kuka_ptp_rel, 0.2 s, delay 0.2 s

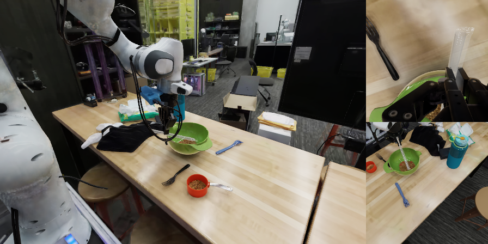R joints -7 -5 4 -141 5 129 19, 435 -8 124, -12 6 -99, 42 91 0, 11. Camera -27 -459 497, 70 54 -46, 60 -80 -2

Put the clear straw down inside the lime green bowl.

PTP_REL {A1 0.00, A2 -0.04, A3 0.00, A4 -0.06, A5 0.00, A6 0.05, A7 -0.01}
GRIP(11.4)
